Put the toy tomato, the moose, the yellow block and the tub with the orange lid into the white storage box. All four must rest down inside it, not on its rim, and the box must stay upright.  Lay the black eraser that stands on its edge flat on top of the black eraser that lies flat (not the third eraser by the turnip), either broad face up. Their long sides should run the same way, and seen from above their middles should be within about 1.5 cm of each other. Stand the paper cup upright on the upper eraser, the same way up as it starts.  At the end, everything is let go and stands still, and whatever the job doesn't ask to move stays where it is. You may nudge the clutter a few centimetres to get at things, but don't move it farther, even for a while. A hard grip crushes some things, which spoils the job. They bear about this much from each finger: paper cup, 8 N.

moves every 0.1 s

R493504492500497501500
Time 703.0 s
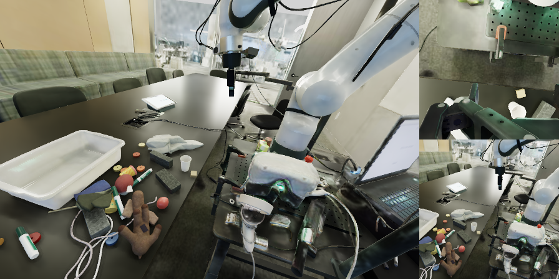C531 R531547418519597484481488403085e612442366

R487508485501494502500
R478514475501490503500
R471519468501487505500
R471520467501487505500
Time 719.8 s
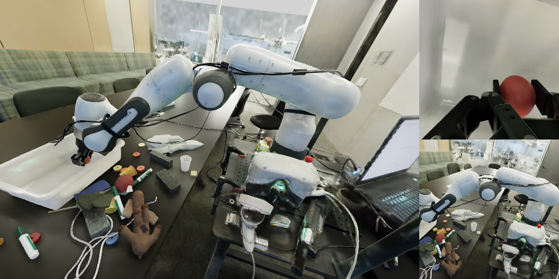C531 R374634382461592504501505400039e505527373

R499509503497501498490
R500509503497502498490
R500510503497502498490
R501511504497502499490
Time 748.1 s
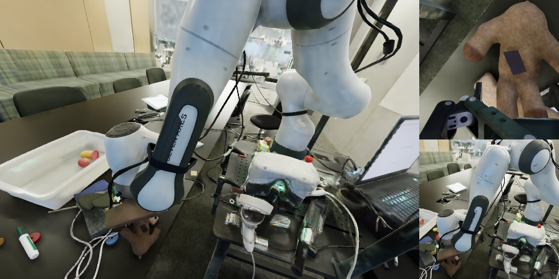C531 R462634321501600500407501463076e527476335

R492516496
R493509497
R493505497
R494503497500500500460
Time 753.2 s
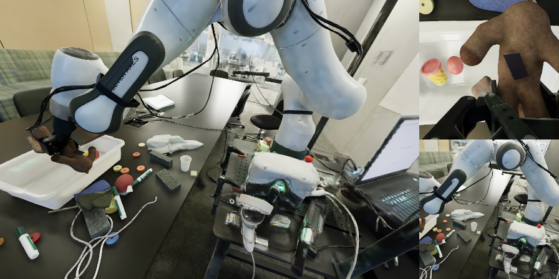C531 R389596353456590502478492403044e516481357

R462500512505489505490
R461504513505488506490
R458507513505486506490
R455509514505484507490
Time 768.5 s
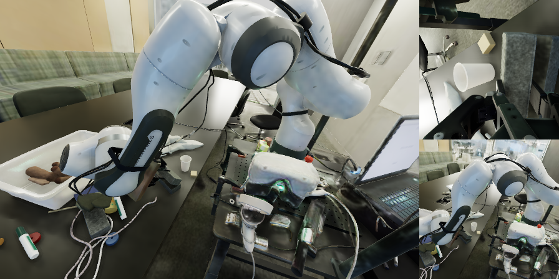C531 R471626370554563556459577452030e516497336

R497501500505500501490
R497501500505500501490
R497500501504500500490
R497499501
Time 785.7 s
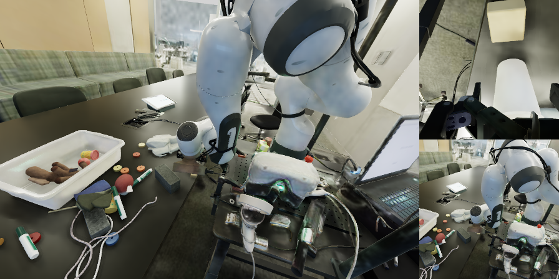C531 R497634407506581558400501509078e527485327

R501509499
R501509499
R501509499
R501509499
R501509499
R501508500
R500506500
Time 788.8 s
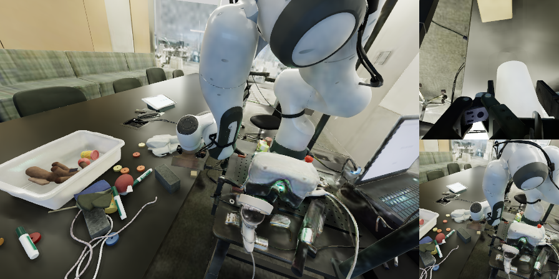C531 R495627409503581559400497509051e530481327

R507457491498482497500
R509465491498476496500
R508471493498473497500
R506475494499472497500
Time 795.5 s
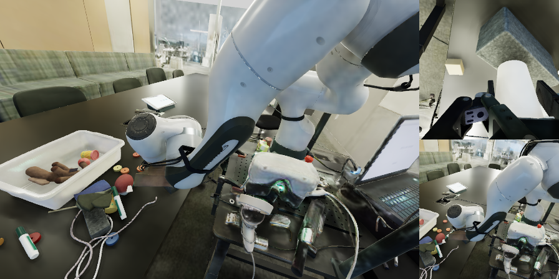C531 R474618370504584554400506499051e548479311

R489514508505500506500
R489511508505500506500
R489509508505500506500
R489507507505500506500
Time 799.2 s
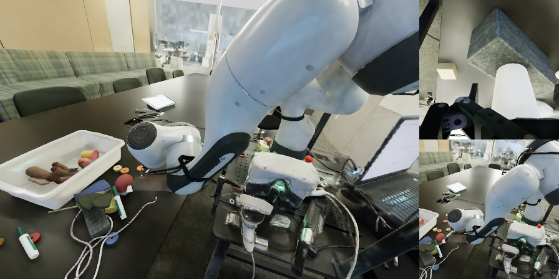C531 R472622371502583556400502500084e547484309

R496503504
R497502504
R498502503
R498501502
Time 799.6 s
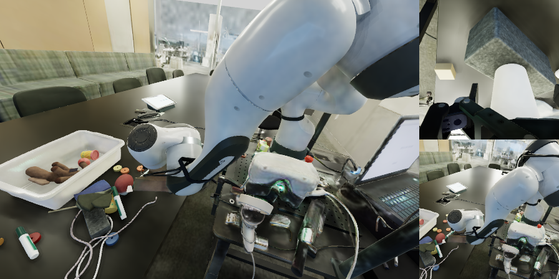C531 R471623371501582557400501500084e547485308

R498500501
R498500501
hold
hold
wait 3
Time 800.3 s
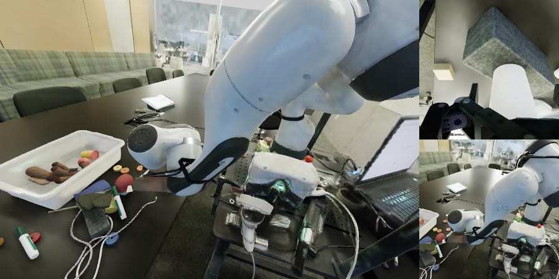C531 R471623372500582558400501500084e547486308

hold
hold
R504490494
R508481489
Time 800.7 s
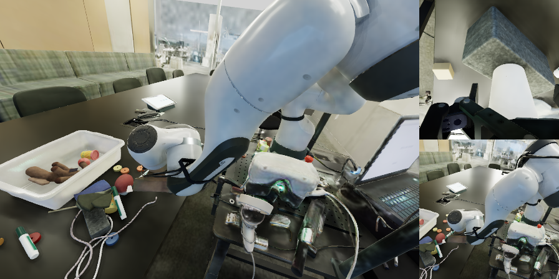C531 R471623371500581558400500499084e547485308

R510464484494498500500
R513448480488497499500
R521441483482494497500
R528440487477491495500
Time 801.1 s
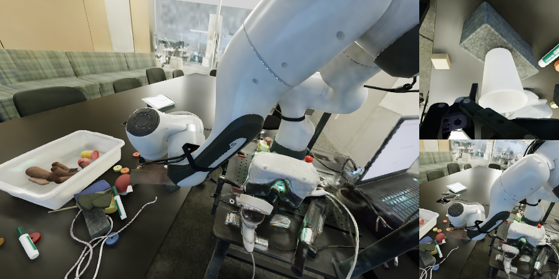C531 R469611368495584554400498495084e552476312

R535455494477486492500
R538471499478481491500
R541486503480477490500
R540494506482475491500
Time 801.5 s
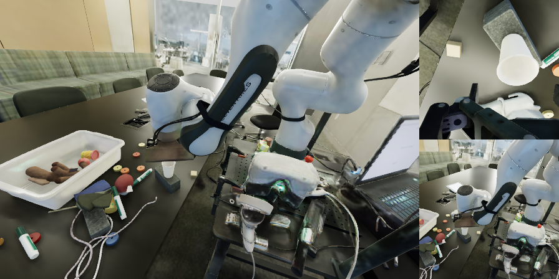C531 R475602371494592539403503477084e555458327

R538497510483475491500
R536498511483475492500
R534498510483474492476
R533498508483474492476
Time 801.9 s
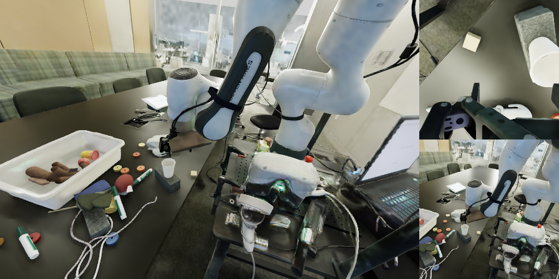C531 R482602377494595529410507457081e554451340

R531498507483474493479
R529499506483474493489
R527501506483474494500
R525502506484474494500
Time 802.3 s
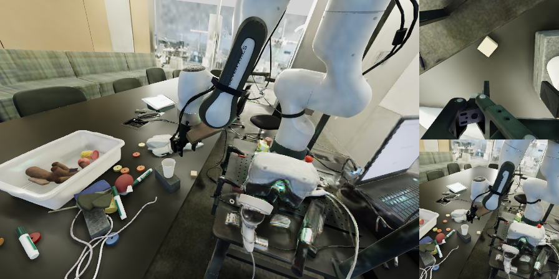C531 R490604382497599513427507432060e553446357

R523506506486474495500
R522509506488474495500
R522517505492473496500
R522523504494472497500
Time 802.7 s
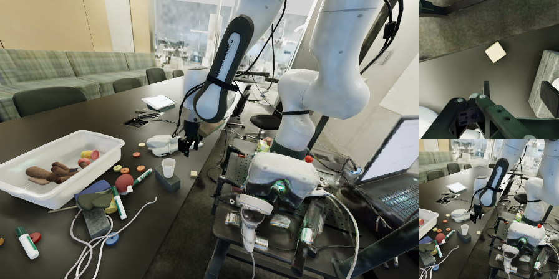C531 R494606385499600503444502417060e551446365

R519531504497472498500
R518538505499472498500
R516544505500472498500
R513548504501472498500
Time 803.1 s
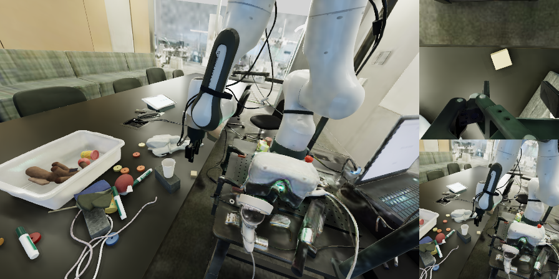C531 R497615387498600500474500404060e543451369

R510550504500472498500
R509551504500473497500
R508539503500481497500
R507536502500487497500
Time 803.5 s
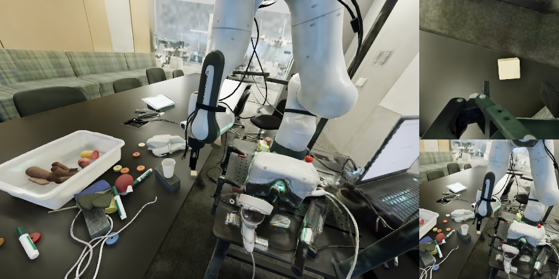C531 R498627388498600500496500400060e532459375

R506532500500491498500
R507530499500492498500
R508528500500494498500
R509523501500495498500
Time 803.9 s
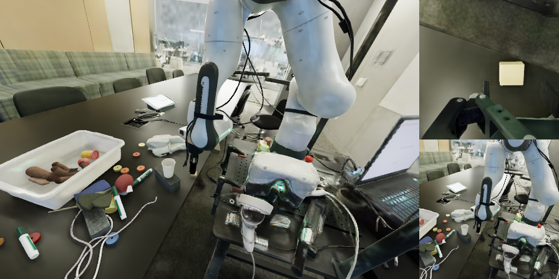C531 R498633387498600500502500400060e526465378

R509520501500497498500
R509518501500497498500
R509517501500498498500
R509516501500498498500
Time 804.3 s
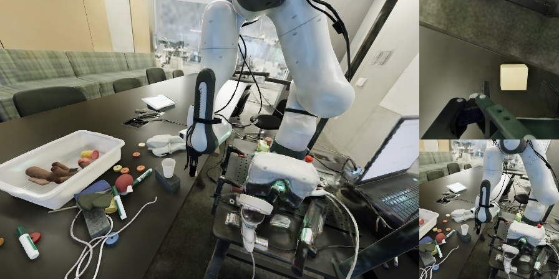C531 R497637388498600500503500400060e523469380

R509516501500498498500
R509516501500498498500
R510513500500498498500
R510510500500498497500
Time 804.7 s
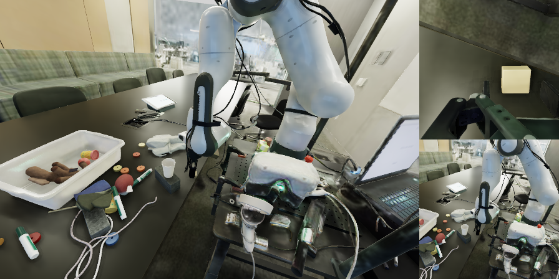C531 R497639388498600500503500400060e521472381

R510508500500498497500
R510506501500498498500
R511506501500498498500
R512505501500498497500
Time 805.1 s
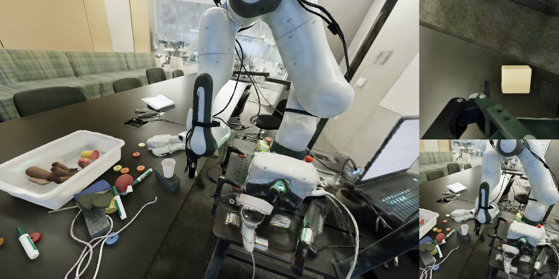C531 R497640388498600500503500400060e521472382

R512505500500498497500
R512505500500498497500
R512505500500498497500
R512505500500498497500
R512505500500498497500
R512505500500498497500
R511505500500498497500
R509503501
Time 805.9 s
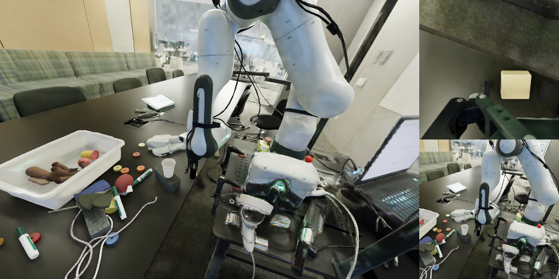C531 R499641387499600500505500400060e520473382

R506501501
R504500502
R503499502
R503499502
R503499502
R503499502
R503499502
R503499501
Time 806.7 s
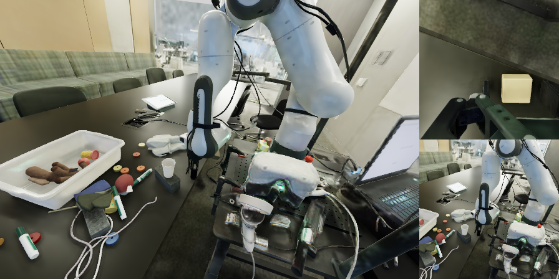C531 R499641388500600500505500400060e520473382

R503499500
R502499499
R501498499
hold
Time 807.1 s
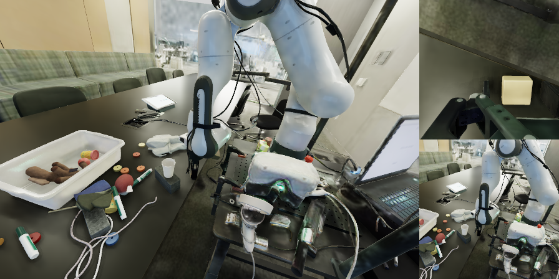C531 R500642388500600500506500400060e520473382

hold
hold
R501498500500501500460
R501498500500501500460
R500498500500501500460
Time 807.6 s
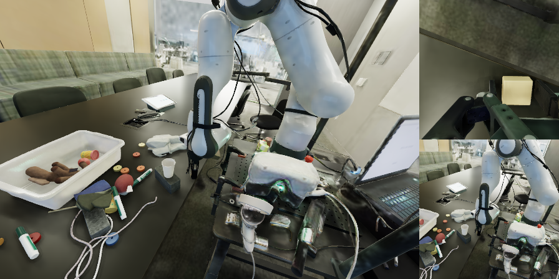C531 R500642388500600500506500400043e520473382

R500498500500501500460
R500498500500501500462
R501498500500501500469
R501498500500501500469
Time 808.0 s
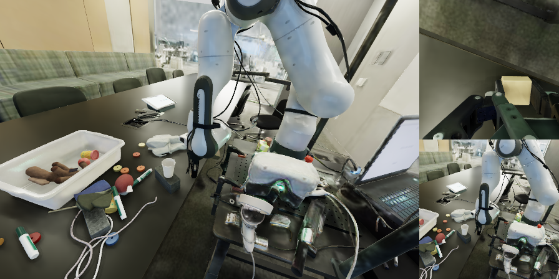C531 R500642388500600500506500400032e520473382

R501498500500501500469
R501498500
R500498500
R500498499
hold
R503487498
R506475498
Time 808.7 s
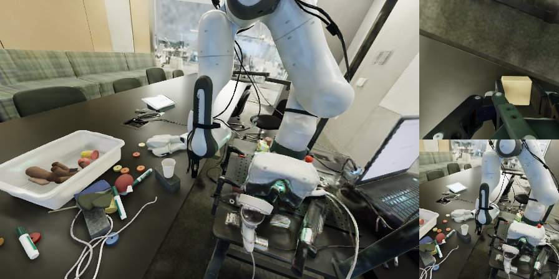C531 R500641388501600500505500400032e521472381

R505455498
R504438498
R496424501500501502490
R490416504500501503490
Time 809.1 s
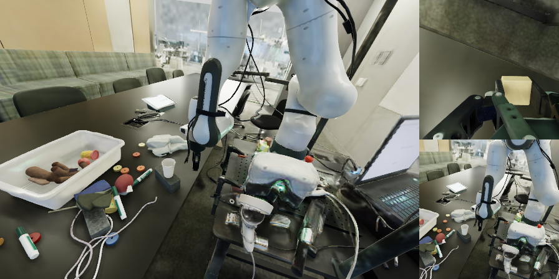C531 R500628390501600501506501400032e531460376

R480416505500502504490
R473420505499502505490
R465440500499501505490
R461460499499501504490
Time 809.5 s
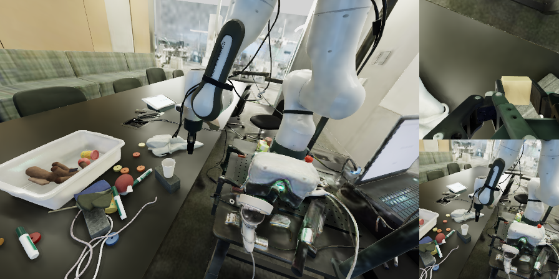C531 R492608391497600500505501400032e549447370

R457476500500501503490
R465489503
R461497504
R457502505503501501490
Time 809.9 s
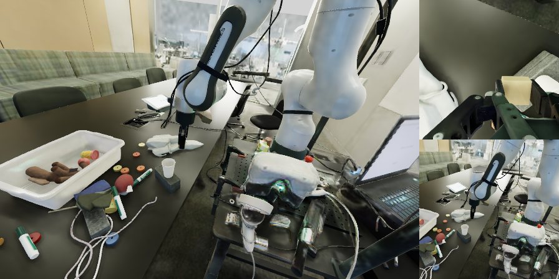C531 R481601390494600498504498400032e551446370

R449506505503501502490
R457508505503501501490
R455510503
R452511502502501501490
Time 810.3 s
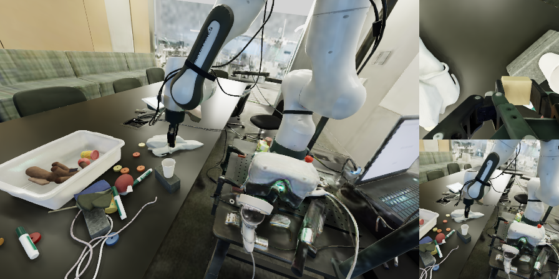C531 R470600390493600500504500400032e546449368

R446510501
R455510501
R454511502501502501490
R452512502
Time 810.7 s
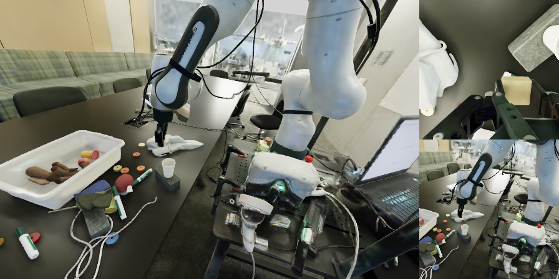C531 R459601389491600500504501400032e540453367

R446512502501502502490
R456511503
R455512503
R453513503500502501490
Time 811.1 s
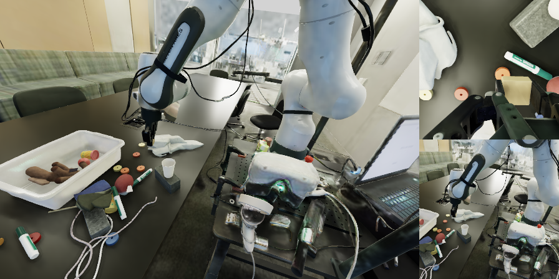C531 R448601388490599501504501400032e535456365

R446513502500503502490
R456512503
R454514502
R452514502500502501490
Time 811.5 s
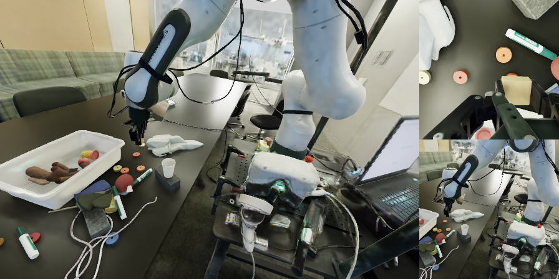C531 R437601388488599501503501400032e530461365

R446514501
R456514502500502502490
R454515503
R453516503
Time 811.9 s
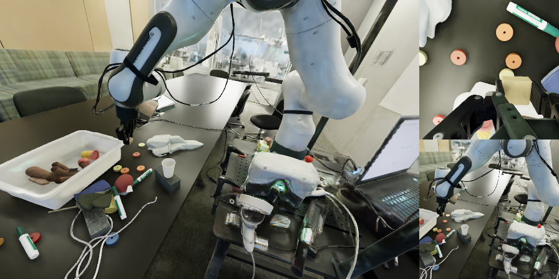C531 R425601387486599501503501400032e524467364

R447516502500502502490
R456515502
R454517502
R452517502500502501490
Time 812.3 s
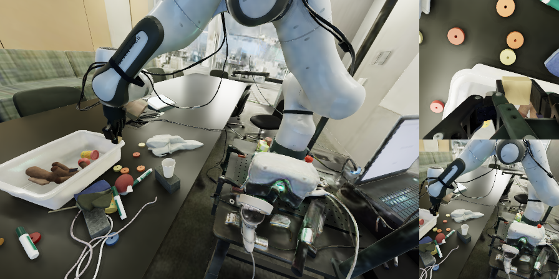C531 R412602386485599501502502400032e519475364

R446517502
R456517503500502502490
R455521504
R454526504500502502490
